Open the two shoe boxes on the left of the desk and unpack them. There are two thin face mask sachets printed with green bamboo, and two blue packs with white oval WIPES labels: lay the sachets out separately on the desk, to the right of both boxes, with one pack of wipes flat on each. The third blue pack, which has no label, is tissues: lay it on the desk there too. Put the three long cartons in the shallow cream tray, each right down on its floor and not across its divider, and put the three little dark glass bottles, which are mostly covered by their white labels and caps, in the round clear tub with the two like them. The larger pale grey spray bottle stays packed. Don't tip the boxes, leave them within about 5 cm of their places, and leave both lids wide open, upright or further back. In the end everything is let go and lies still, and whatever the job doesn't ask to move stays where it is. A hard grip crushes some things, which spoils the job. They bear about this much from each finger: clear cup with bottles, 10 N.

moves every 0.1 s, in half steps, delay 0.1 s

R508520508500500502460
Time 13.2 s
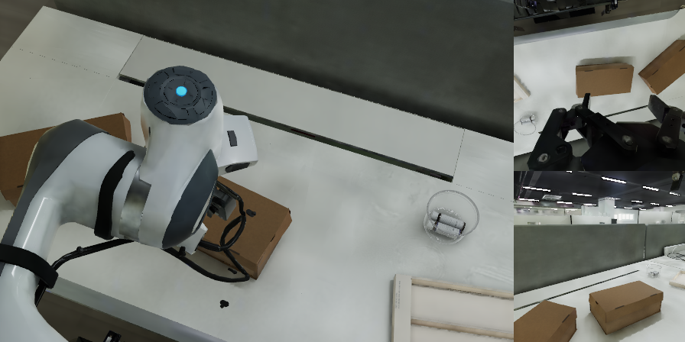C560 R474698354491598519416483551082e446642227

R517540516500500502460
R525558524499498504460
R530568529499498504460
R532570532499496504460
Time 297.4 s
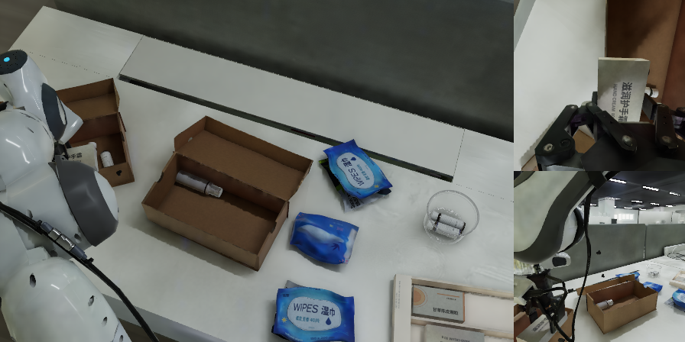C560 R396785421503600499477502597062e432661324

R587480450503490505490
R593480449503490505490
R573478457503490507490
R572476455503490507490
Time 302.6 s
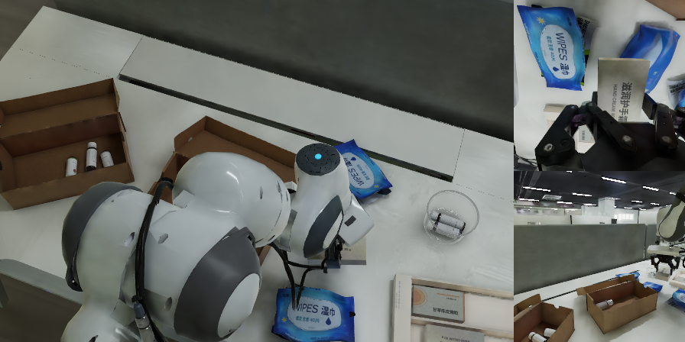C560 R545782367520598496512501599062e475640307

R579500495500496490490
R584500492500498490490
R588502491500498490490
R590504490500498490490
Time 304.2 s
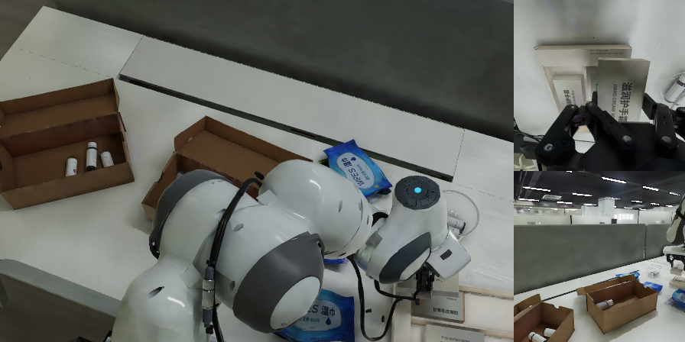C560 R591787352528596493520501598062e495652314

R574518500502488500490
R582520498502488500490
R592522490502488500490
R600522485502490500490
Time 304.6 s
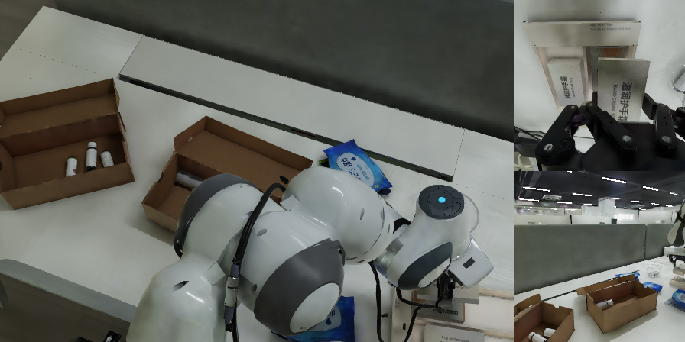C560 R602790349528596494520501598062e501657315

R580520491502490502490
R577520493502490502490
R574518498502490502490
R572516498502490502490
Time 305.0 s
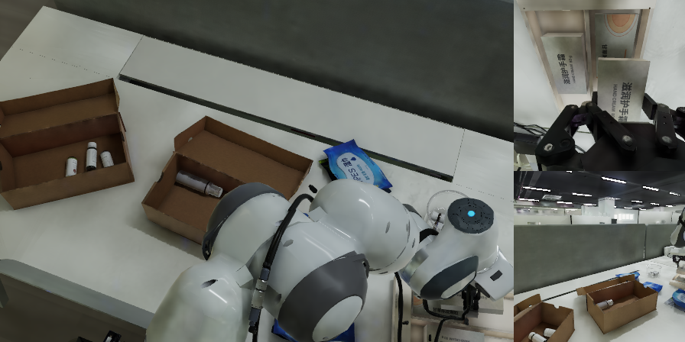C560 R612792345529595494520501598062e508661314

R568516499502490502490
R557514501502490502490
R549512503502490502490
R540510505501490504490
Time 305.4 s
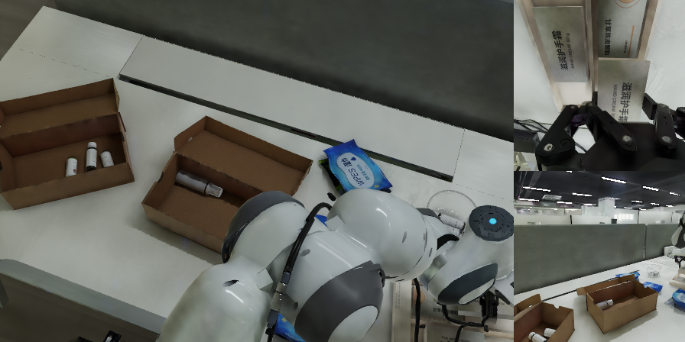C560 R621794343529595493520501598062e513666314

R533508507503490505490
R531506507503490503490
R529504507503490503490
R527504506502490502490
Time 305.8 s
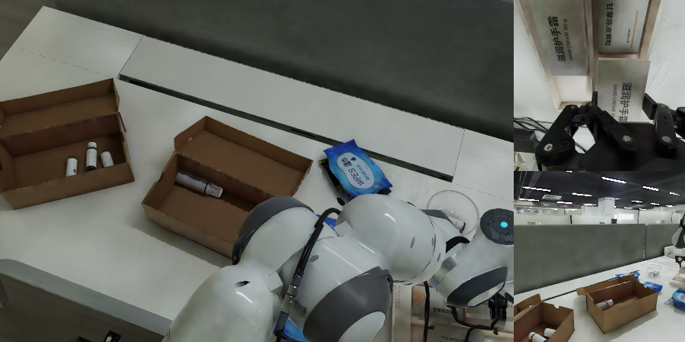C560 R625795342529595493520501598062e516669313

R525504506502490502490
R521504507502490502490
R517502508503490503490
R512502509503492503490
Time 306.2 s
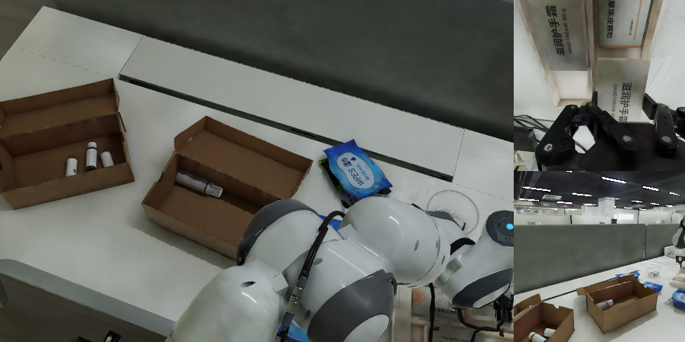C560 R627796341529595493519501598062e517670313

R508500510503492503490
R508498510503492503490
R506498510502490502490
R506498508502492502490
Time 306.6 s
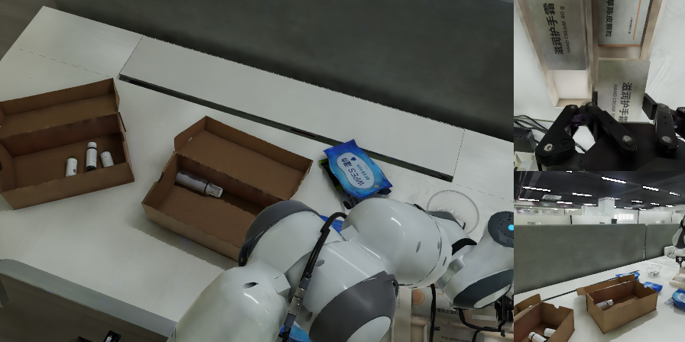C560 R627796342529596494518500598062e518671312

R505500503502494502490
hold
hold
hold
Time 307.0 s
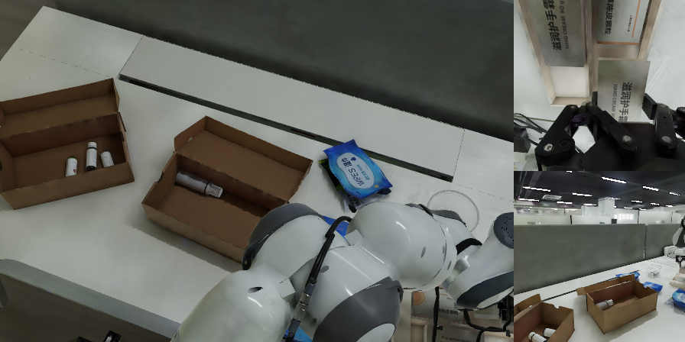C560 R628796342528596496515500599062e519671311

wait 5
R498514502
R495530503
R495542503
R499548504
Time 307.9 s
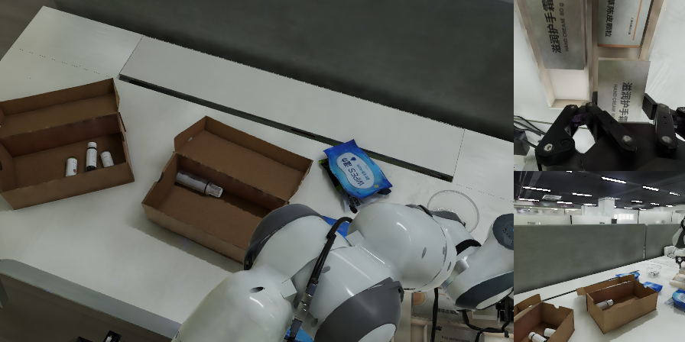C560 R627799342527596496515500599062e519672312

R505538503
R509528504
R511516505
R511508505
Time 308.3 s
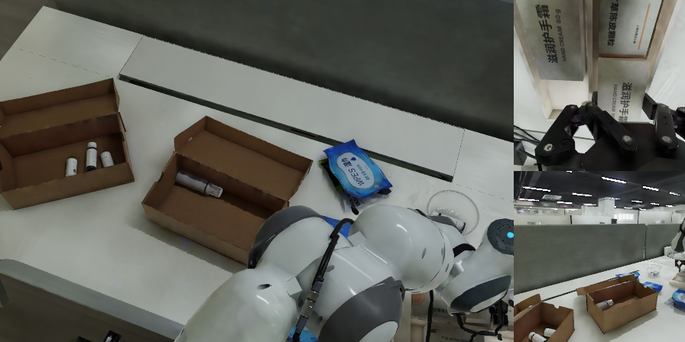C560 R626804342526596495515501599062e520675313

R509504504
R507502504
R499500504
R492500506
R488500506
